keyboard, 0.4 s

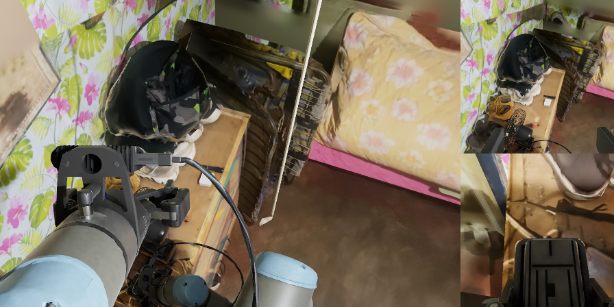R -255 1278 299, -54 81 21, 36 0 93, 69. L -126 498 253, 0 70 71, 100 0 0, 87. Camera 1313, 0 85 52, 100 0 0

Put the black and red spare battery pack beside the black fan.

R> a5 f1 x17
